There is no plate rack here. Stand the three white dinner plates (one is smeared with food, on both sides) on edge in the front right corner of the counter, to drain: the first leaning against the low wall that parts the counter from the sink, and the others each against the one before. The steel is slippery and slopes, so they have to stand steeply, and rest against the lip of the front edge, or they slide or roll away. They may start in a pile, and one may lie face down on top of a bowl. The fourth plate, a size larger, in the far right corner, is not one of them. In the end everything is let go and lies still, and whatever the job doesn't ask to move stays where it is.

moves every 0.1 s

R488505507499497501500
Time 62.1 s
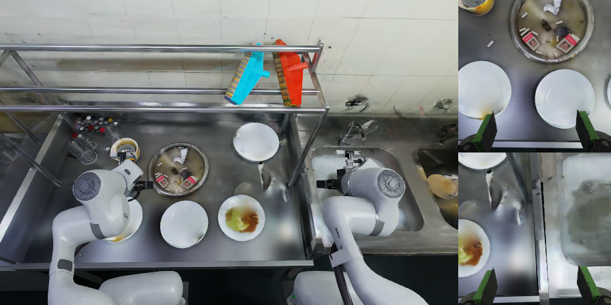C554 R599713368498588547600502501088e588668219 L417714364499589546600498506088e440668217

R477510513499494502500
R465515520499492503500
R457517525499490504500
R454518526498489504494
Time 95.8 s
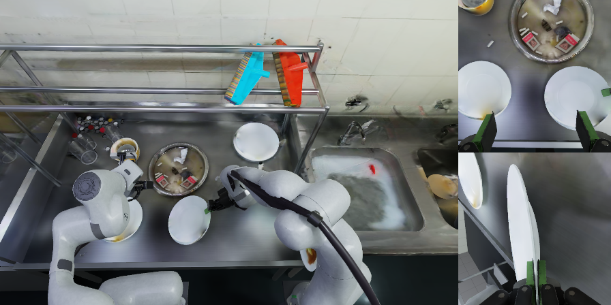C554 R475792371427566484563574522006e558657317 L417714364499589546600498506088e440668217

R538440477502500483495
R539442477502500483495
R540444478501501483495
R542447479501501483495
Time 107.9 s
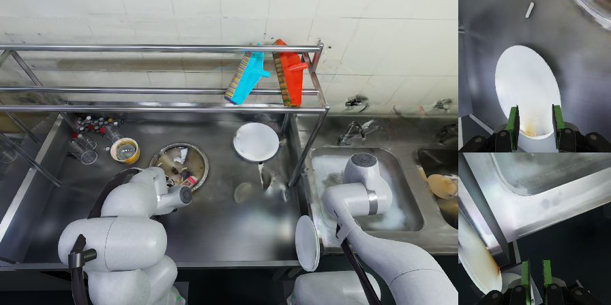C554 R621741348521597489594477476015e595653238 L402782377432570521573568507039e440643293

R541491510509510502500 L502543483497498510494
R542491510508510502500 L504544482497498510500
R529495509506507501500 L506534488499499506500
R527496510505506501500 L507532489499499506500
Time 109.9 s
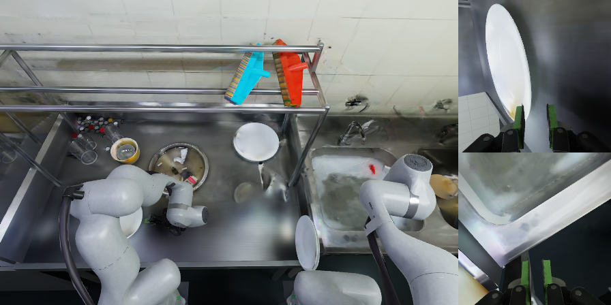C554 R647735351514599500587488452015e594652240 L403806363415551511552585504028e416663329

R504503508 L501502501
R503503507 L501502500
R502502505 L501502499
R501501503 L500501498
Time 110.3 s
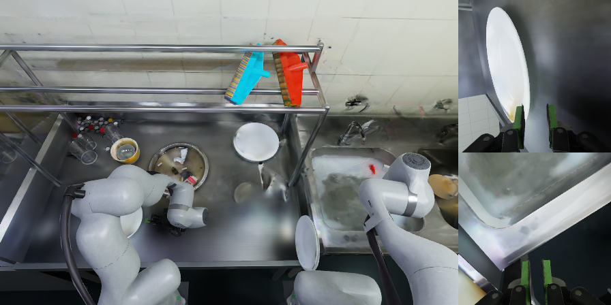C554 R648736352515599500587487453015e595651242 L403806364415551513552586505028e416664330

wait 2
R498499499 L499499499
R498499499
R497499499
R497499499
R497499499
R497499499
R497499499
R497499499
R497499499
R497499499 L489504504
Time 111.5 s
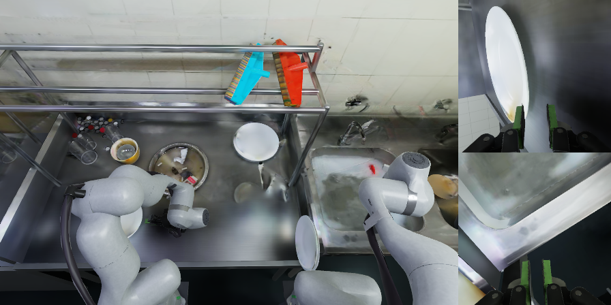C554 R648736353515599500587486453015e595650243 L403807363415551513551586505028e416664330

R497499499 L478510507
R497500499 L479510506
R498500499 L477514504
R498501499 L481516504499498497500
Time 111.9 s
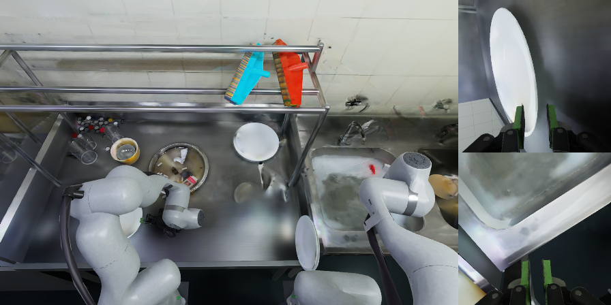C554 R648735353515599500587487452015e595651242 L396807365414548514549587505028e414665330

R498502498 L484517505499499497500
R498502498 L485515504499498497500
R499502498 L487513504499498497500
L489511505499498497500
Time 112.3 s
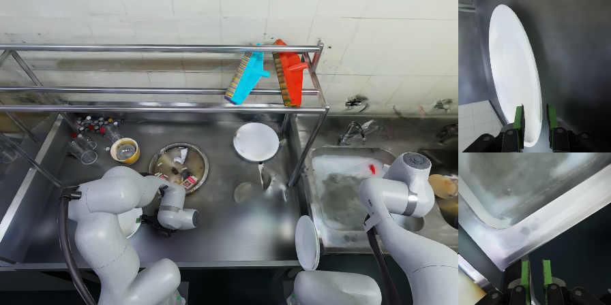C554 R648736353515599500587487452015e595651242 L391809365414548514549587505028e412666330

L491510505499499497500
L492508505499499497500
L492508504498499497500
L492506504498499497500
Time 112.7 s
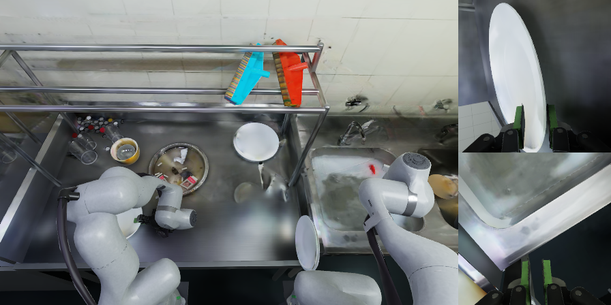C554 R648736353514599500587487453015e595651242 L388810365414548514549587505028e411666330

L492506504498499497500
L494505505498499497500
L496504505498499497500
L498504505498500497500
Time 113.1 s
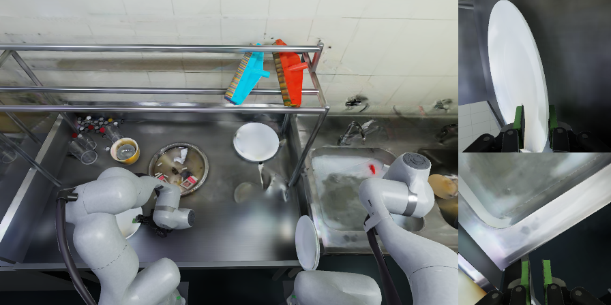C554 R648736352514599500587487453015e595651242 L387810365414549514550586506028e410666329

L499503505
L499503505
L499503504
L499502504
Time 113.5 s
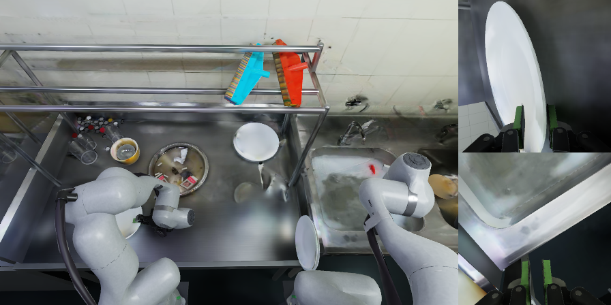C554 R648736352514599500587487452015e595651242 L387811366415550514551586505028e410666329

L498501503
L499501502
hold
hold
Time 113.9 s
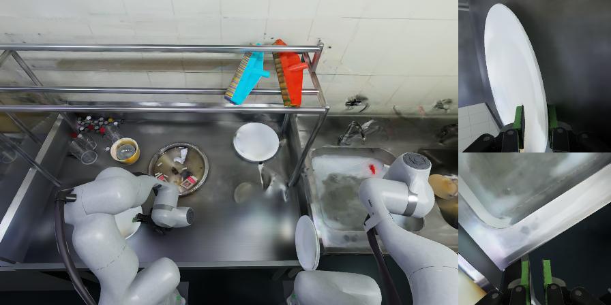C554 R648736352514599500587487452015e595651242 L386811366415551513552586504028e409666329

hold
hold
L502501499500499500492
L502501499500499500492
L502500499500499500473
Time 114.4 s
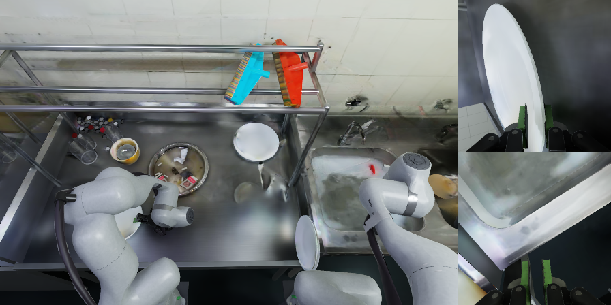C554 R648736352514599500587487452015e595651242 L386811366415552513552585504020e409666329

L501498499500500501481
L500494499500500502482
L500492499500500502489
L501483499500500502489
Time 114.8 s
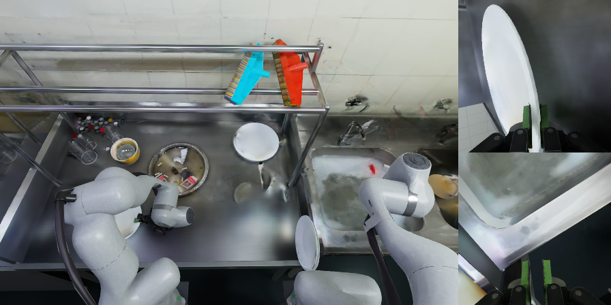C554 R648736352514599500587487452015e595651242 L386811367415552513553585504012e410665328

L502474499500499501489
L502461498
L504451496
L506444494500500500492
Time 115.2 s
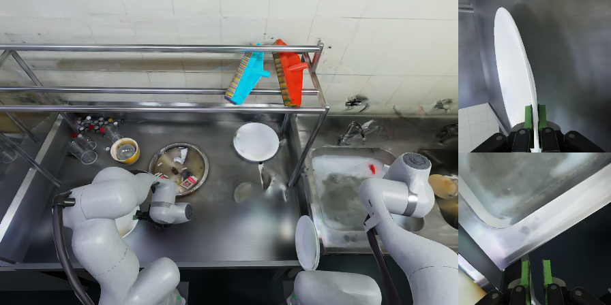C554 R648736352514599500587487452015e595651242 L386804368416552512553585504007e413660323

L508441492500500500493
L518445491500500498494
L524448490500499498494
L530452492499499496494
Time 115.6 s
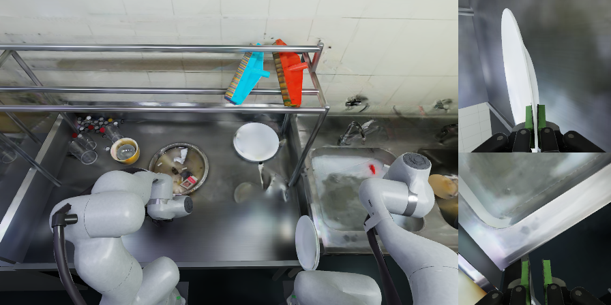C554 R648736352514599500587487452015e595651242 L393794369421560512560580503007e424650310

L534455493499499495494
L535457494499499495494
L535458494500499495494
L536460493500500495494
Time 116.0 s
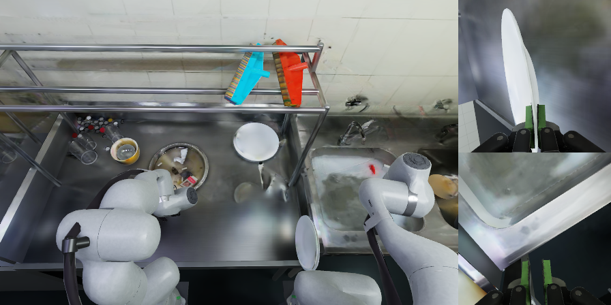C554 R648736352514599500587487452015e595651242 L405786370429569511570572501007e437644297

L538461493500500495494
L538463492500499495494
L538464491500499495494
L539467490500499494494
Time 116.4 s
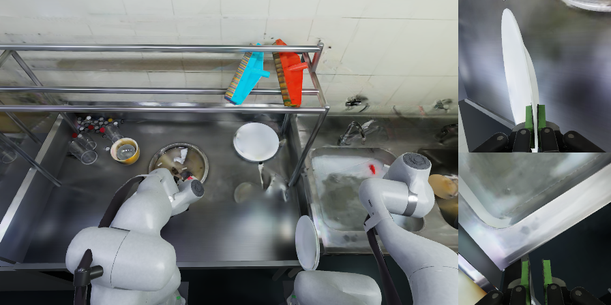C554 R648736352514599500587487452015e595651242 L417779371435576510576565500007e446643285

L539469488500499493494
L539472485499498493494
L539473483499498492494
L539475481498498492494
